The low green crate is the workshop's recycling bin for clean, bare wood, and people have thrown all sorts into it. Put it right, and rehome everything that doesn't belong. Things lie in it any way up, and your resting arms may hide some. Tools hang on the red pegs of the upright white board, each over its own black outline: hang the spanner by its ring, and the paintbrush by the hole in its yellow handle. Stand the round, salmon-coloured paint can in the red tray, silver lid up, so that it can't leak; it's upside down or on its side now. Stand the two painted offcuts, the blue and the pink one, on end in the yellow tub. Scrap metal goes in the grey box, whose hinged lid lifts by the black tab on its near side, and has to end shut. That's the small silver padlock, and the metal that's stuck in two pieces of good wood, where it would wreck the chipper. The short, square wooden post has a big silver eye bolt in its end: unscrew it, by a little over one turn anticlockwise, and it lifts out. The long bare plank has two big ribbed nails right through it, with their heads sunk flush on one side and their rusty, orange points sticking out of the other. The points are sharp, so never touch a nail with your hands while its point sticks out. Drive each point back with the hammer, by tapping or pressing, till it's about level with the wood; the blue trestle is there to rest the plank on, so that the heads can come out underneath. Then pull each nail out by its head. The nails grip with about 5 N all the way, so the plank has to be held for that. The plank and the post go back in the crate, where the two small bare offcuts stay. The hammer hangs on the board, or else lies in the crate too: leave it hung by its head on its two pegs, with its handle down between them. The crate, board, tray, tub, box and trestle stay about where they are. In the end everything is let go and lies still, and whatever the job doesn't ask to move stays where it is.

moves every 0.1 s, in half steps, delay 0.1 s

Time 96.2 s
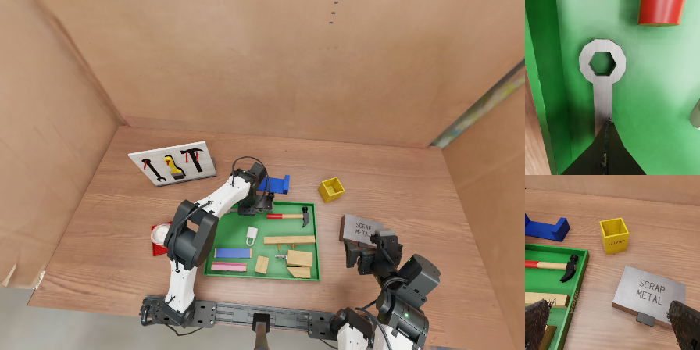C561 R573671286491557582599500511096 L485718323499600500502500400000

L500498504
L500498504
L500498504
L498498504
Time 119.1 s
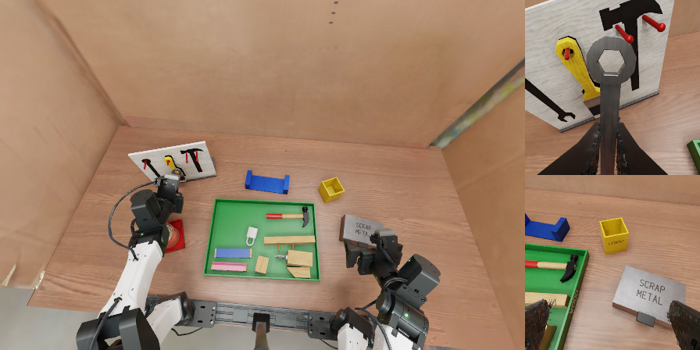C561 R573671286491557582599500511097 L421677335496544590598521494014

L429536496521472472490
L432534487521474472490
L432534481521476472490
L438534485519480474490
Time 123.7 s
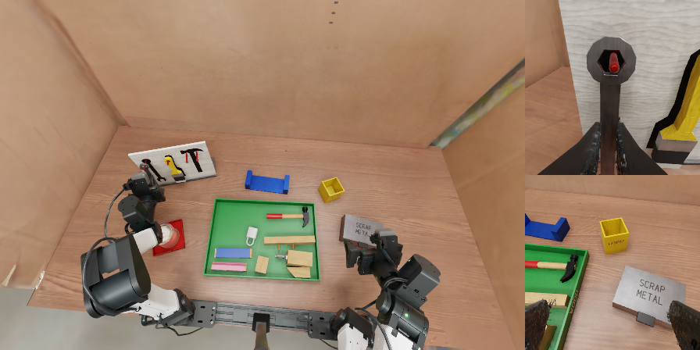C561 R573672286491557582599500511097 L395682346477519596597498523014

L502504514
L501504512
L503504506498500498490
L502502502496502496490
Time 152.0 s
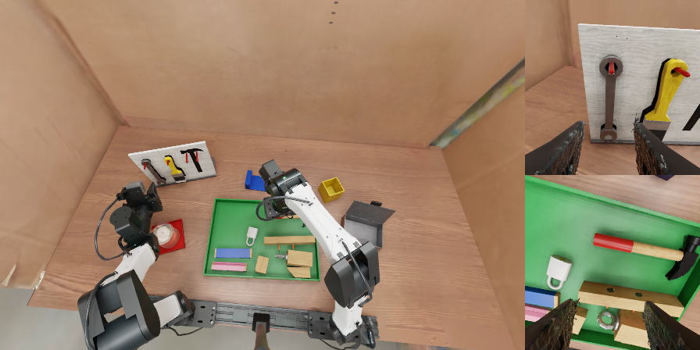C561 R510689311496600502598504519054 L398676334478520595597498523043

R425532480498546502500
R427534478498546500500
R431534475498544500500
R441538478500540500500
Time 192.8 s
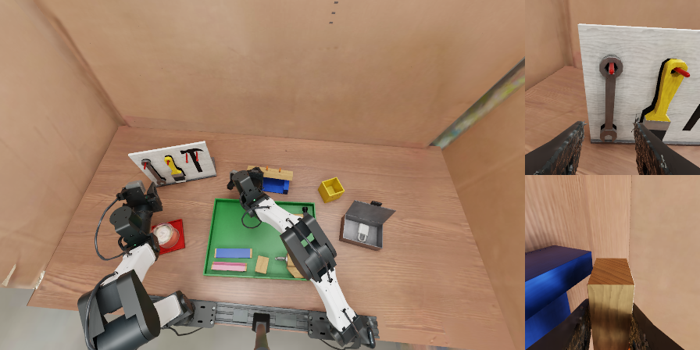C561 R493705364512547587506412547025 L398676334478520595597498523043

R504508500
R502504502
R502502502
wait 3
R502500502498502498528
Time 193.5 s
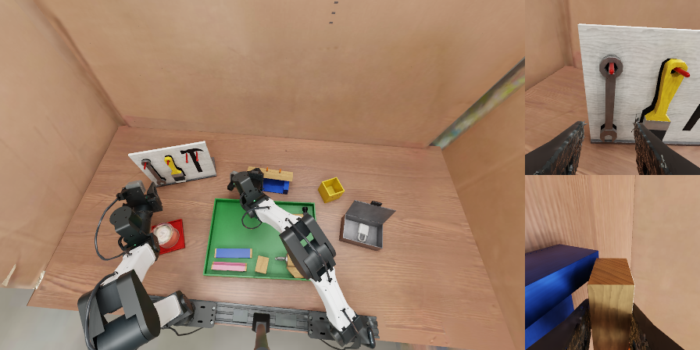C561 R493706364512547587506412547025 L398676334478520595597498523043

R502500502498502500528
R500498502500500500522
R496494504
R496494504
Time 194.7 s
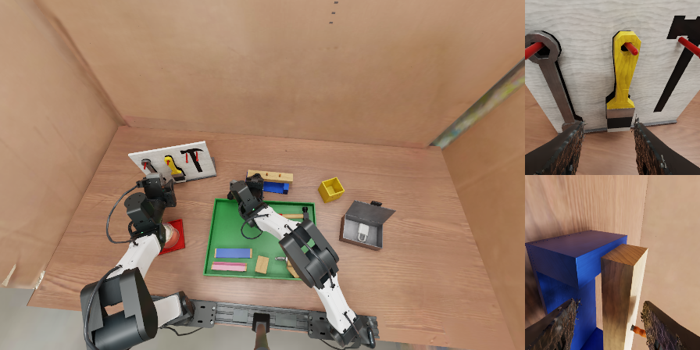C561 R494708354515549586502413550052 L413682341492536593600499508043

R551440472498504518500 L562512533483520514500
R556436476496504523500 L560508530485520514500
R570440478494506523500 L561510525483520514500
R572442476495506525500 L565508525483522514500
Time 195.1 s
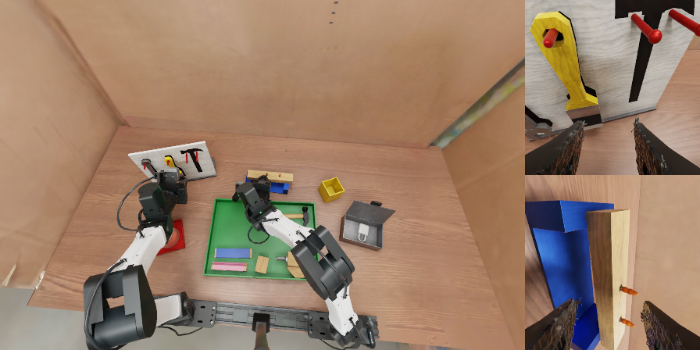C561 R502701349515552584507414551052 L424685344502547588600504495043

R570442474497506527500 L567506523486522516500
R569446468497504528500 L566506519486522516500
R568450464495504527500 L566508517486522516500
R570456460495506529500 L566506515486522516500
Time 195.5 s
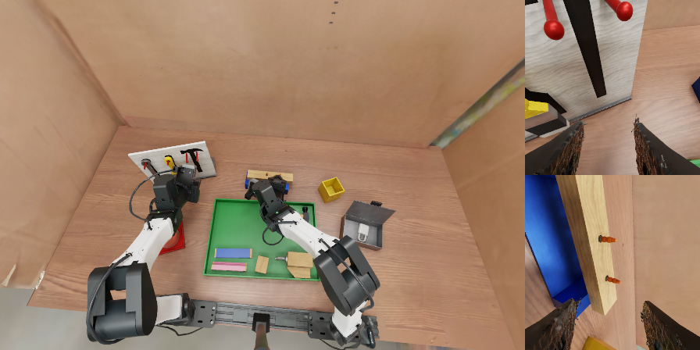C561 R514694345515555582516417553052 L437688346511557582598507481043

R568458458495506529500 L568506511486524516500
R568464456495506529500 L565504509488524515500
R567468452495506531500 L565502507488524517505
R567472448496506533500 L567504505488524517505
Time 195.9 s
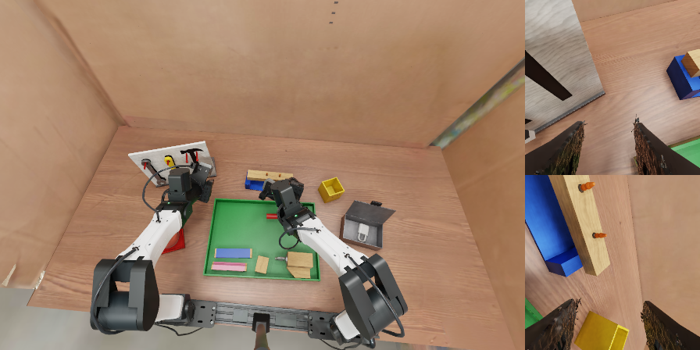C561 R527689340515558580526420554052 L449690346518566573594510467044

R565474449496506533500 L567502505490524517500
R562478447496508535500 L567502503490526517500
R560482443494508535500 L564502499488526517500
R556486441494508537500 L564502499490526517500
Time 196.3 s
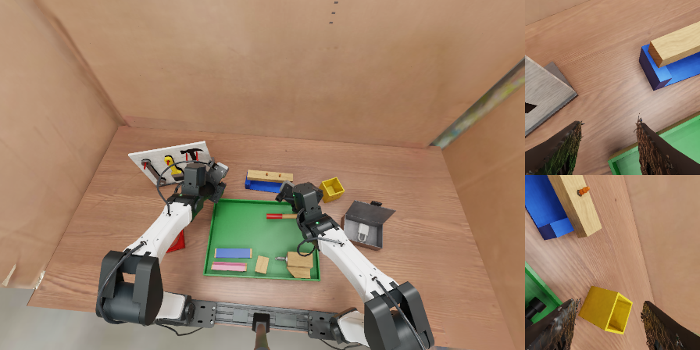C561 R540685332514562577538424553052 L460692344523574563587513453047

R554488442496510539500 L566500497490526517500
R553490438496510541500 L568500492490526517500
R547494438496510541500 L564500495492526517500
R545492437497512543500 L568498492492528517500
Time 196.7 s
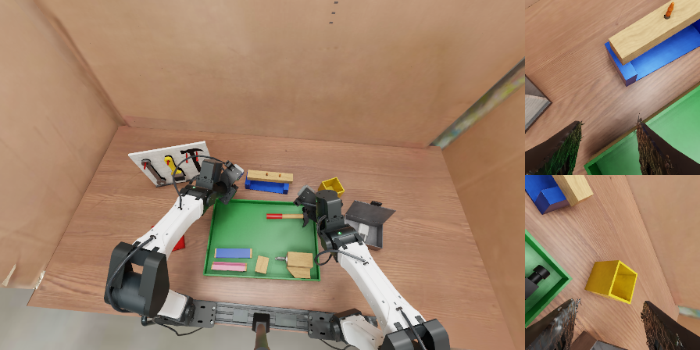C561 R552683324512565575553432551052 L472693341525581553578515440047

R543494435497512547500 L571500490490530519500
R532496442499510542500 L563498491492526517500
R524494441501510544500 L565498491492528517500
R521496437499510546500 L571498486490530519500
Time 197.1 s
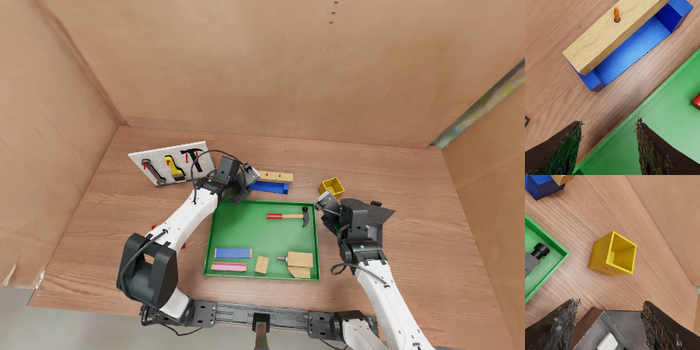C561 R562681315509568573568442545052 L483693337526587542567515427047

R516498446501510542500 L562498493494526517500
R510494447503510544500 L565498491494526517500
R508498441503510546500 L567500487492528519500
R504498447503508542500 L563500491496526517500
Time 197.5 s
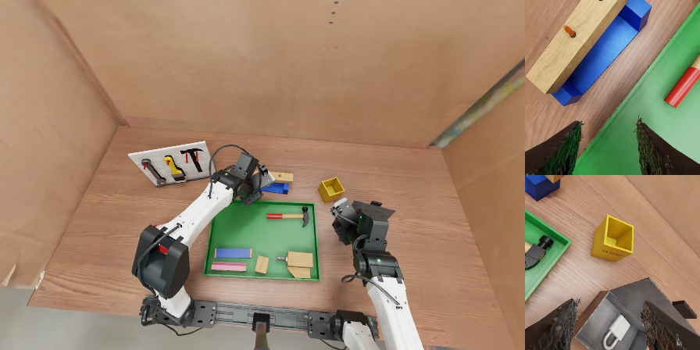C561 R569680307505569572581454538052 L493693333523592532554515417047

R497492452507508544500 L567504487496528517500
R496494448505510546500 L568504482492530519500
R492496451505510542500 L563506487494526517500
R489490453509510541500 L569508484496528515500
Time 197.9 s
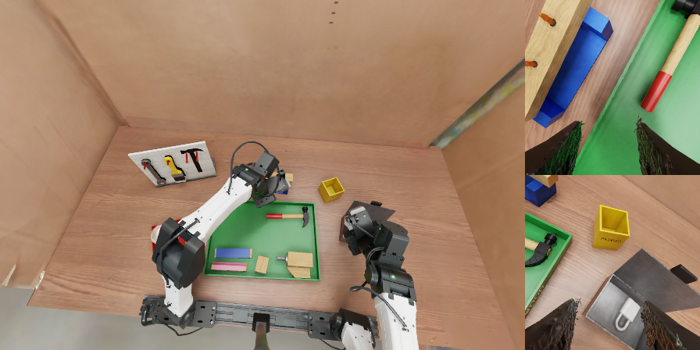C561 R573678299501568573590468529052 L504693329519595523539514409048

R487492451509510545500 L570510478494530517500
R485494455509508541500 L564510481494528517500
R479492460511508541500 L568518474494528517500
R477490458511508543500 L567522470494530519500
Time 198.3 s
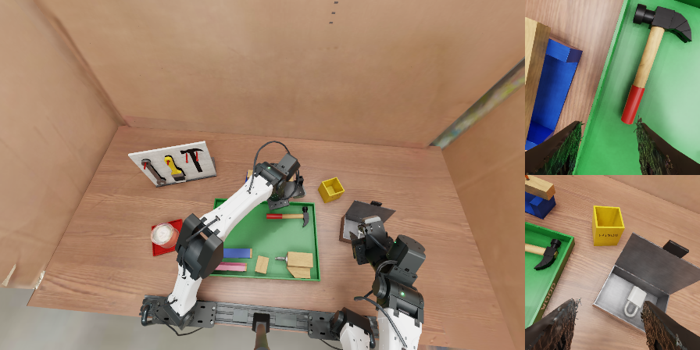C561 R575676292498565576596481519052 L515693324514598515524511404048

R478492462510506539500 L558522475496526515500
R477492472512504535500 L550532476498524514500
R476496481509502529500 L536534480497520512500
R478498482509502525500 L530536481495518513500
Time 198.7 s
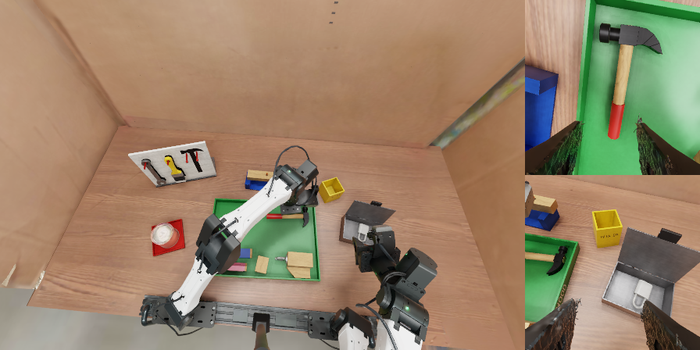C561 R576674287496561579599492511052 L524696319509599509510509401048

R478500486506500521500 L521530486497512510500
R479502490504498518500 L515530494499508508500
R479506492502496516500 L510528499499506506500
R481506494504496514500 L506530499499506506500
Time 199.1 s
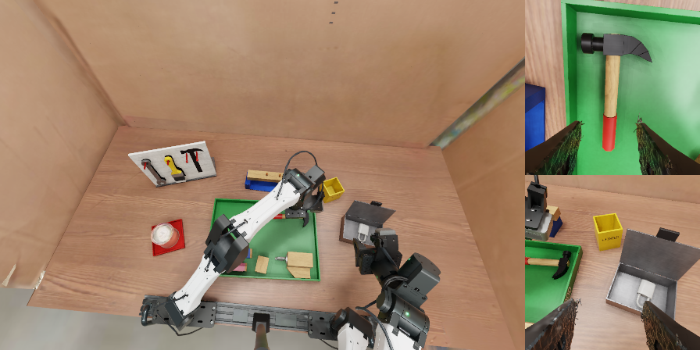C561 R575672286495559581600496509052 L528700317506600507505507400048

R483504494503496512500 L506532497499506506500
R483504494503496512500 L504530496499504506500
R484498498503496510500 L502520496
R486492502505496508500 L498510500498502502500
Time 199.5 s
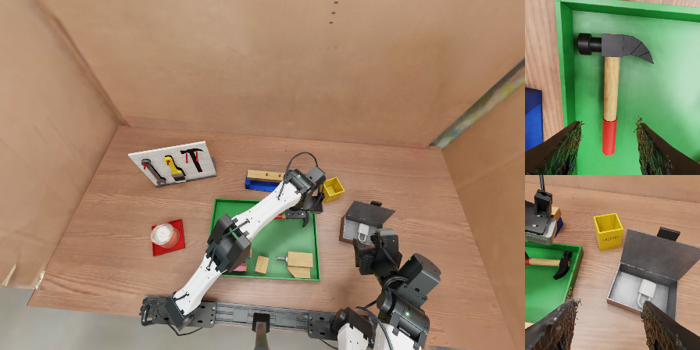C561 R575672285495559581600497508052 L528702317505600507503507400048

R486492500505496508500 L498510500
R488492499505496508500 L498510500
R488492499505496508500 L496510500
R486492500505496508500 L496510500
R486492500505496508500 L496510500
R486492500505496508500 L496510500
R488492499505496508500 L496510500
R488492499505496508500 L496510500
R488492499505496508500 L498510500
R486492500505496508500 L498510500
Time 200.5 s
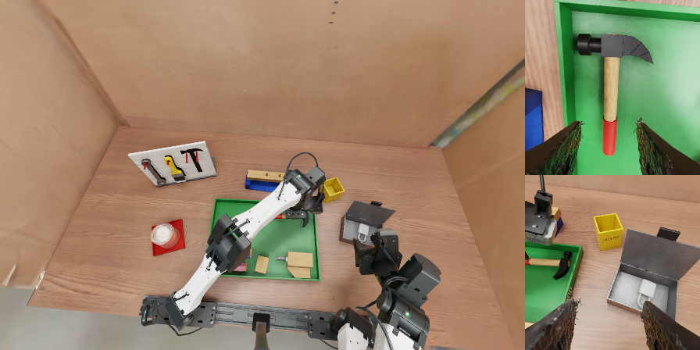C561 R575672285495559581600497508052 L528702317505600507503507400048

R486492500505496508500 L496510500
R486492500505496508500 L496510500
R486492500505496508500 L498510500
R488492499505496508500 L498510500
R488492499505496508500 L498510500
R488492499505496508500 L496510500
R488492499505496508500 L498510500
R490494499503498506500 L498510500
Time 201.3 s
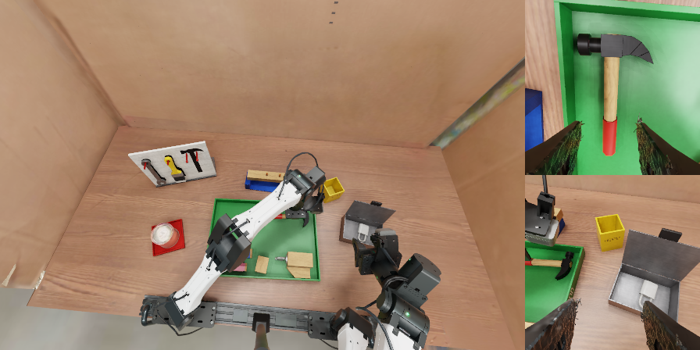C561 R575672286494558581600498509052 L528702317505600507503507400048

R490494499503498506500 L498510500
R490494499503498506500 L498510500
R492494499503498506500 L498510500
R492494499503498506500 L498510500
R492494499503498506500 L498510500
R492494499503498506500 L498510500
R492494499503498506500 L498510500
R490494499503498506500 L491532505497498506500
R490494499503498506500 L485556508493496509500
R492494499503498506500 L487572508491498509500
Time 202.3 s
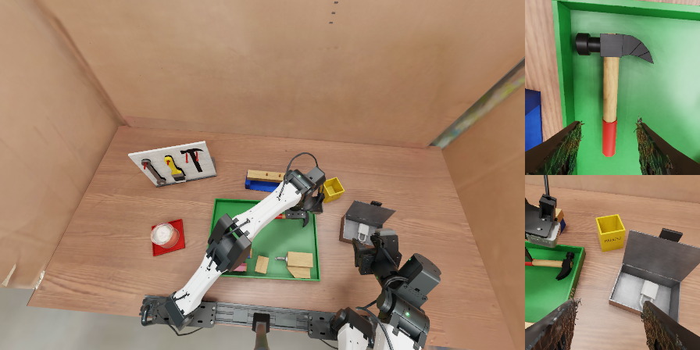C561 R575672286494558581600498509052 L528703317504600506503506400048

R492494499503498506500 L489574505491498509500
R492494499505498506500 L489552505495498507500
R490494499505498506500 L490544501496498504500
R490494499503498506500 L492538501496500504500
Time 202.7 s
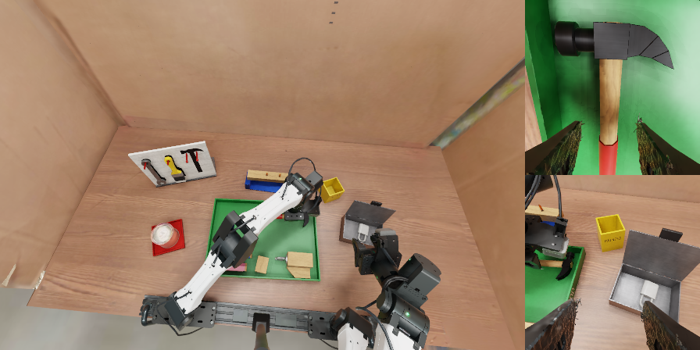C561 R575672286494558581600498509052 L527713318500600503503503400048

R490494499503498506500 L490538501494500505500
R492494499502498504500 L490536501494500505500
R492494499504498504500 L490532501496498504500
R494494499 L492524501
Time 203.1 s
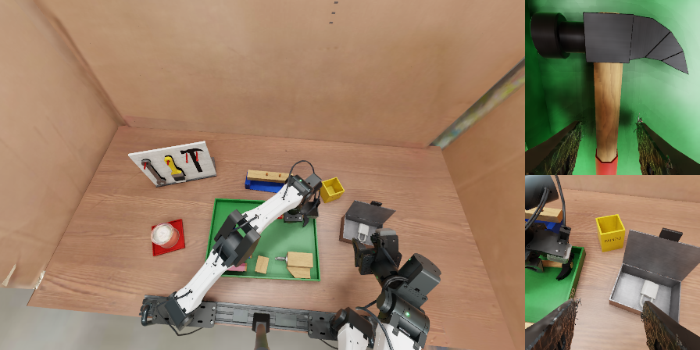C561 R575672286494558581600499509052 L527718317499600501503501400048

R494494499 L498510498500500500500
R492494499502498504500 L504500500
R490494499502496504500 L504496500
R492494499504498504500 L504494502
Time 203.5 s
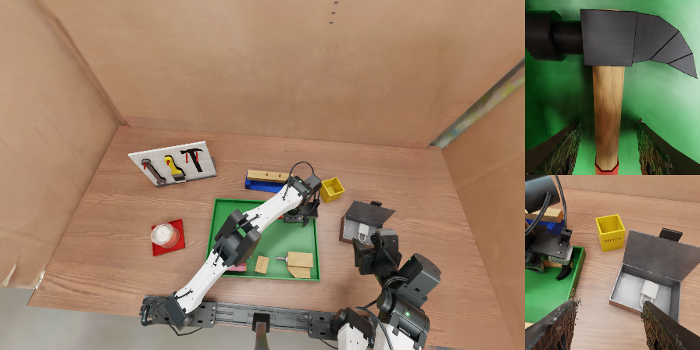C561 R575672286494558581600499509052 L527719317499600501503501400048

R492494499504498504500 L502496504
R492494499502498504500 L502496504
R492494499502498504500 L502496504
R494494499504498504500 L502498504
R494494499 L502498502
R492494499502498504500 L502498502
R490494499502496504500 L502498502
R492494499504498504500 L502498504
R492494499504498504500
R492494499502498504500
R492494499502498504500
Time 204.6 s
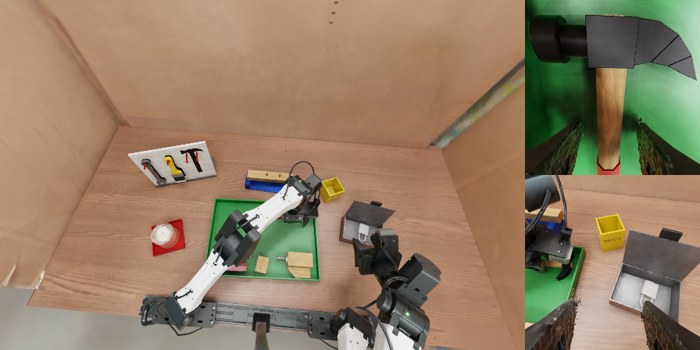C561 R575672286494558581600499509052 L527718318499600501503501400048

R494494499
R494494499
R494494499504498504500
R492494499504498504500
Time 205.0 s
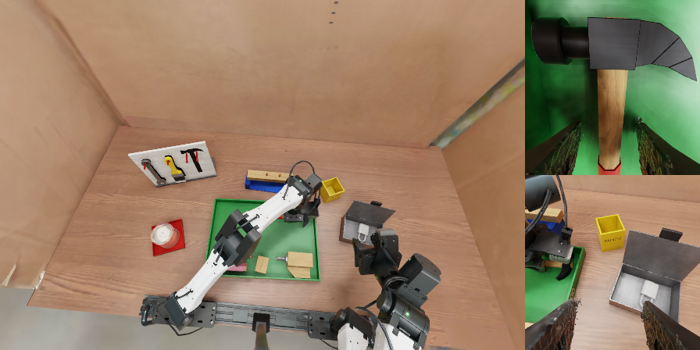C561 R575672286494558581600499509052 L527718318499600501503501400048

R492494499502498504500
R492494499502496504500
R492494499504498504500
R492494499504498504500
R490494499502496504500
R492494499502498504500
R492494499504498504500
R492494499504498504500
R492494499502498504500 L500496500
R492494499502498504500 L500494500
R494494499 L500494500502500498460
R494494499 L500498500502500498460
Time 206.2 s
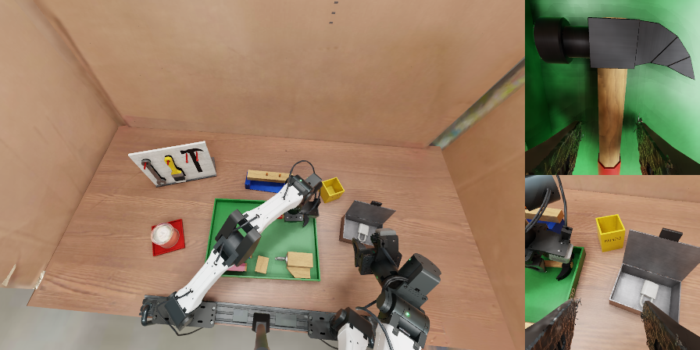C561 R575672286494558581600499509052 L527718318499600501503501400037

R494494499 L498498498500500500474
R492494499504498504500 L498498498500500500482
R492494499504498504500 L498498498500500500482
R492494499502498504500 L498498498500500500482
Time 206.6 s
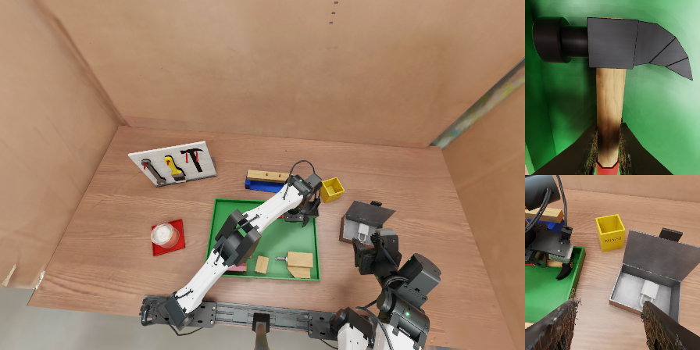C561 R575672286493558581600499509052 L527718318499600501503501400018

R492496499503498506500
R492494499502498504500
R492494499504498504500
R492494499504498504500
R492494499502498504500
R492496499502496504500
R492494499502498504500
R490494499504496504500
R492494499502498504500
R492494499502496504500
R492494499
R492494499
R492494499
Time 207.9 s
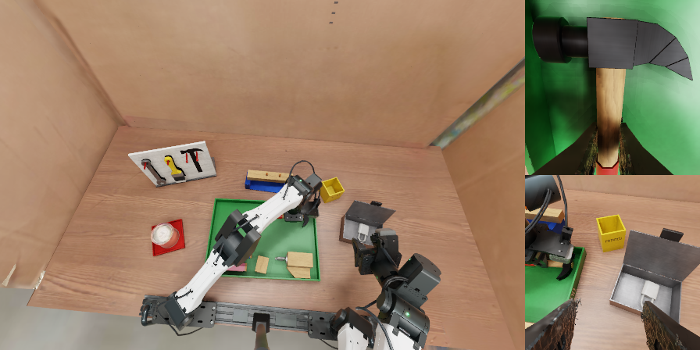C561 R574672286493558581600499509052 L527718318499600501503501400018

R492494499
R492494499
R492494499
R492494499
R494494501
R496494500
R498494500
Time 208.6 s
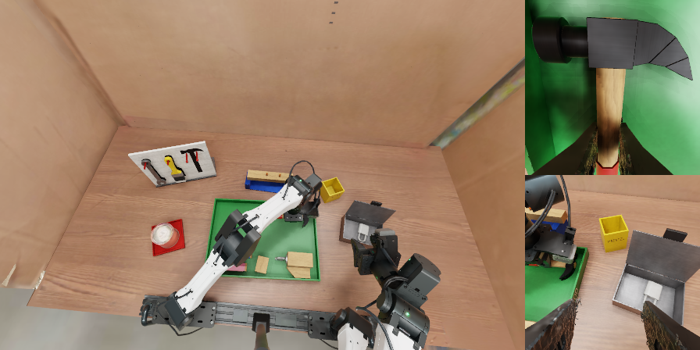C561 R574672286491558581599500510052 L527718318499600501503501400018

R500494500
R500494500
R500494500
R500494500
R500494500
R502494500 L504462504506500495490
R502494500 L509426505509500489490
R500494500 L507398507513500487490
R500494500 L511374513518498482490
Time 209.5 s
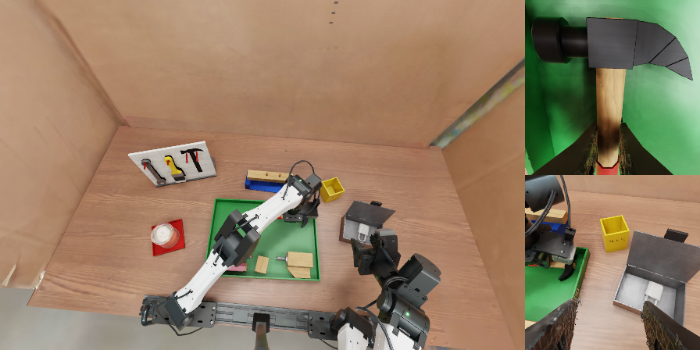C561 R573672286491558581599501511052 L526716317498600501503501400018

R500494500 L523372524523492475490
R500494500 L532382535527484473490
R500494500 L535410542527472471490
R500494500 L538430550527464471490
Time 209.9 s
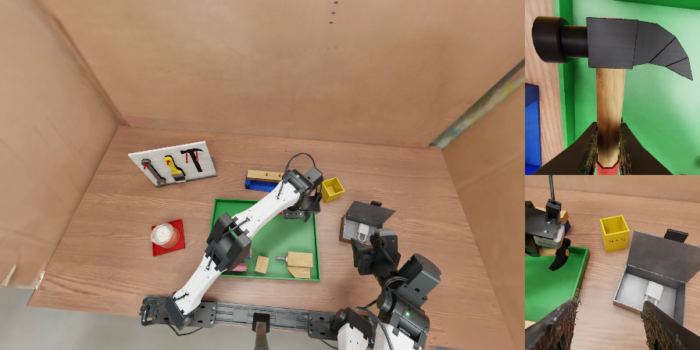C561 R573672286491558581599501511052 L527703319504600508507508401018

R500494500 L536434550525458469490
R500496500 L529438545521454472490
L529436545521452468490
L529430545520450466490
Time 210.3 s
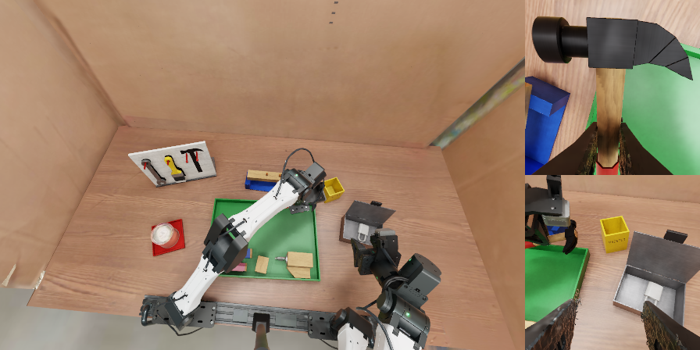C561 R573672286491558581599501511052 L532699325513597520526516405018

L527424545520450464490
L527422545520452464490
L527420545520452462490
L525420545518452460490
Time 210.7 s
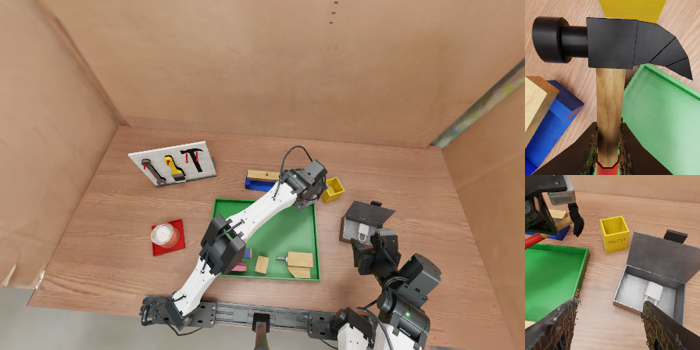C561 R573672286491558581599501511052 L536695331521593532549518415018

L523420544517452458490
L521418544517452458490
L519416544515454456490
L517414544515454456490
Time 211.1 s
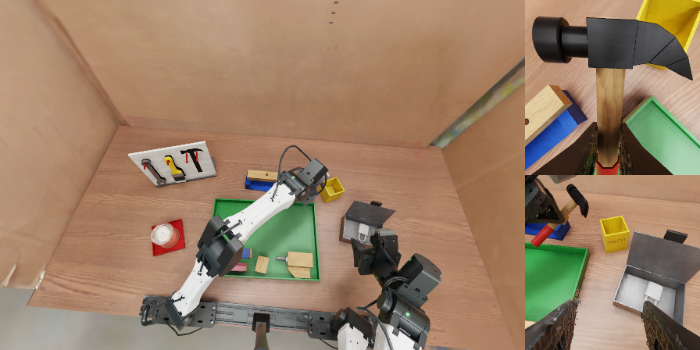C561 R573672286491558581599501511052 L540691337527586542569513429018

L515414545515456454490
L513412545515456452490
L511412543515456452490
L509412543513456452490
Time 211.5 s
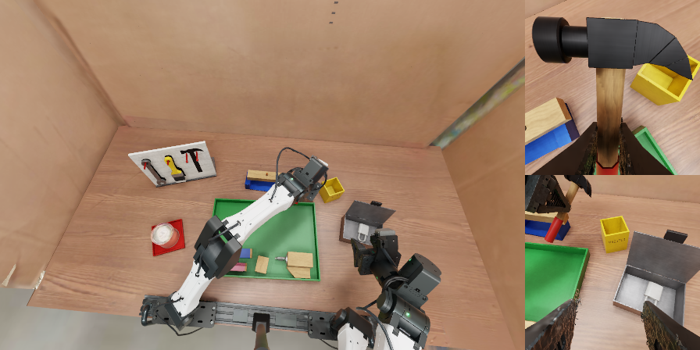C561 R573672286491558581599501511052 L544686342534579552583501444018

L507416542511458451490
L504418538511460451490
L497434528508470465490
L492446519506480477490
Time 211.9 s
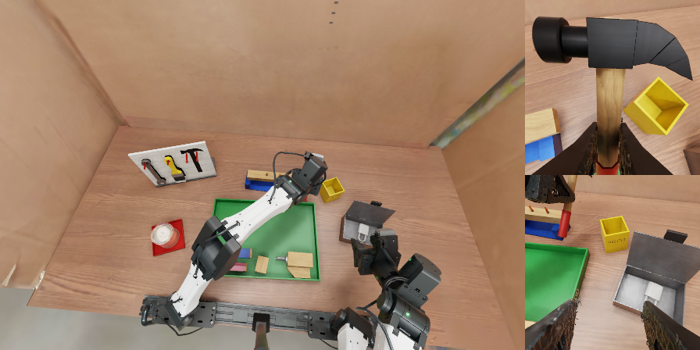C561 R573672286491558581599501511052 L545683347538571560591485460018

L494452517506488485490
L496452517509492489490
L498450516509494491490
L498454516509494493490
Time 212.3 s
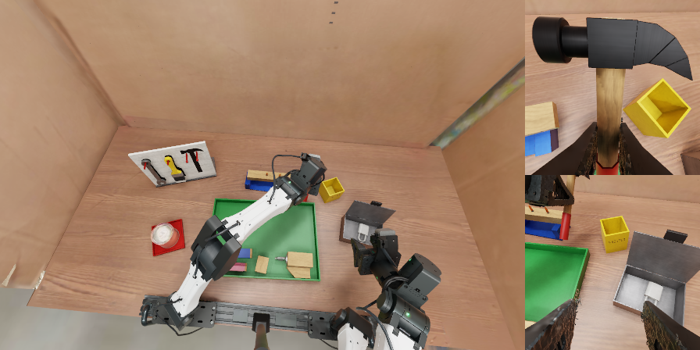C561 R573672286491558581599501511052 L544685346537572559592482465018

L498458516507494493490
L498458516509494493490
L500456518509494493490
L500454518511496493490
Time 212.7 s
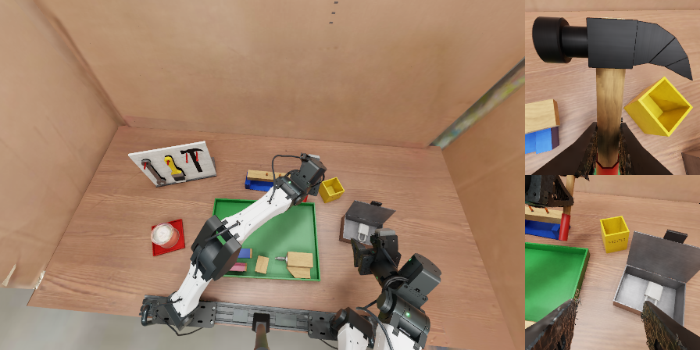C561 R573672286491558581599501511052 L544685346536572559592482465018

L500454518511496491490
L500454518511496493490
L500454518511496491490
L502450520511494491490
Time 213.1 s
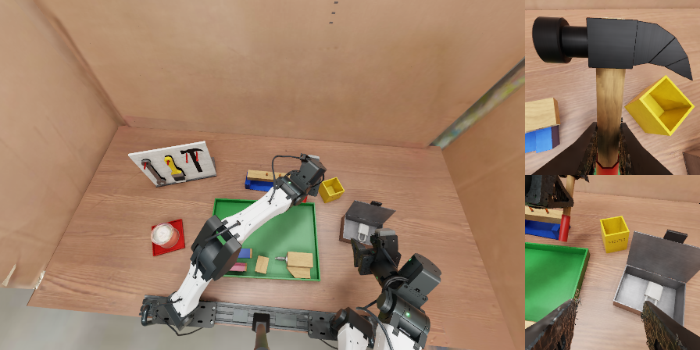C561 R573672286491558581599501511052 L544686346536573559592483465018

L502450520511494491490
L502448520511496491490
L502448520511496491490
L502448520511496491490
L502448520511496491490
L502448520511496491490
L502448520511496491490
L502450518511496491490
L504450516511496491490
L505454511509498493490
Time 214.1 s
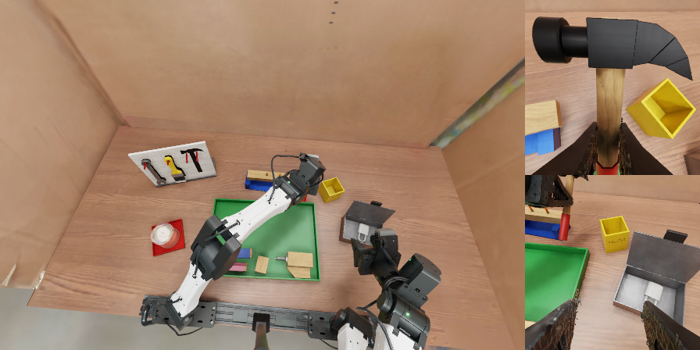C561 R573672286491558581599501511052 L543685347535572560592482466018

L507456509507498493490
L507458509507498493490
L505462508507498493490
L503468506506498495490
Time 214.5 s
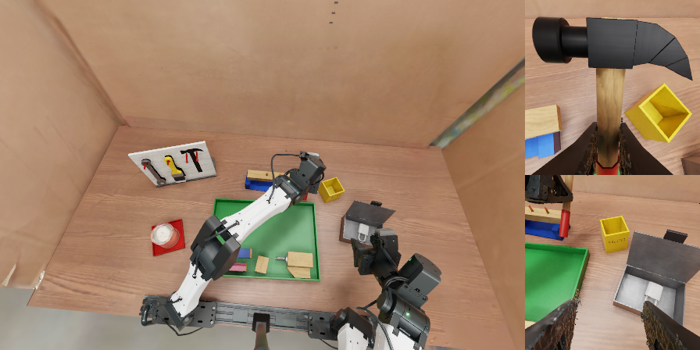C561 R573672286491558581599501511052 L544683348536571561592482467018

L502470504506500495490
L504470504506500495490
L504470504506500495490
L504470504506500495490
L508464513506490481490
L510458521509480469490
L507462523506472461490
L498478516500470462490
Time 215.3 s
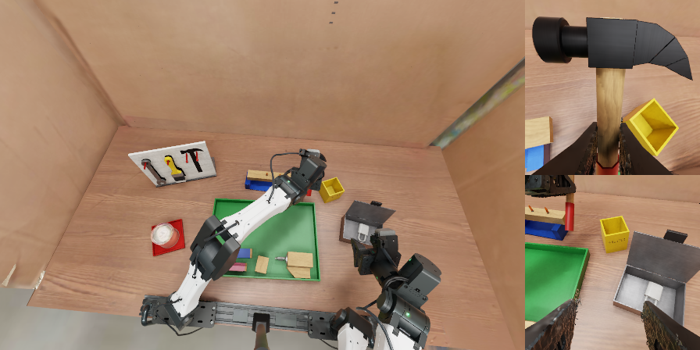C561 R573672286491558581599501511052 L546679351540564566592473470018

L494492515498470460490
L494496515497470458490
L491496513497470458490
L489492511497472456490
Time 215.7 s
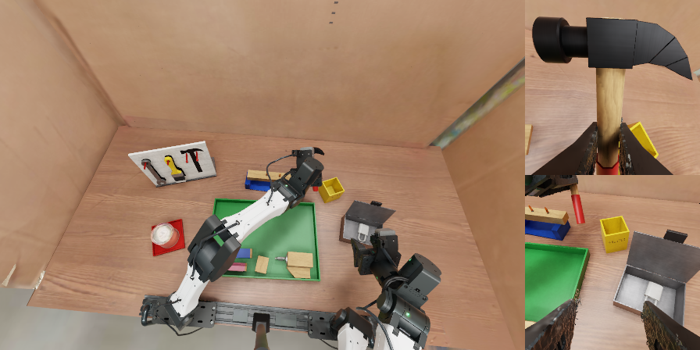C561 R573672286491558581599501511052 L546677354543553573587454483018

L487492508497472454490
L485492506497474454490
L482494504495476454490
L480498502495478454490
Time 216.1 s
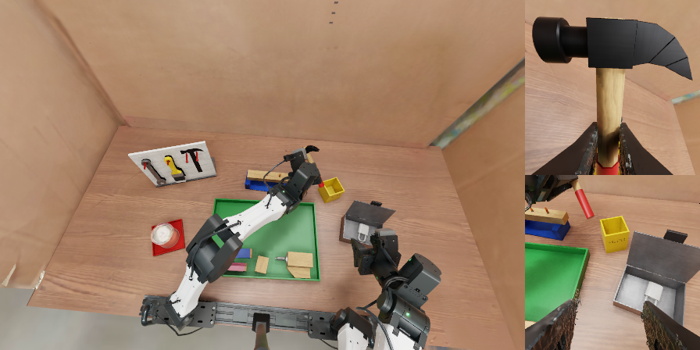C561 R573672286491558581599501511052 L545676356545542579574433493018

L478500500495478454490
L478502498495480452490
L475502495495480452490
L473502493495482452490
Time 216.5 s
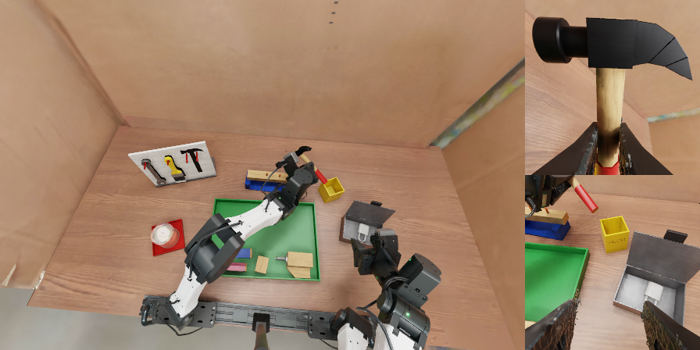C561 R573672286491558581599501511052 L543676357545530584555416500018

L469502489495484452490
L468502487497486452490
L466504484497488452490
L464506482495488452490
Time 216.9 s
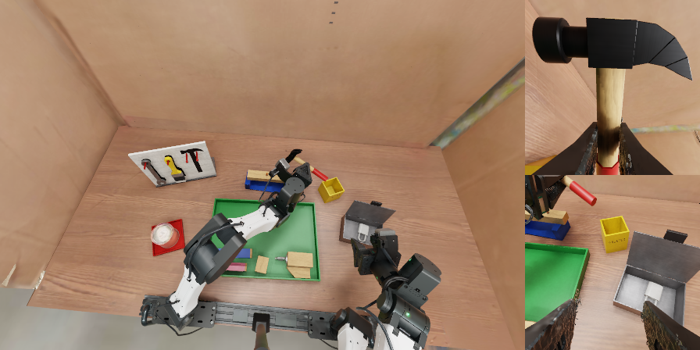C561 R573672286491558581599501511052 L538676356544517588530405503018

L468506483497490454490
L473500489499492456490
L481516492499496470490
L487542493494498485490
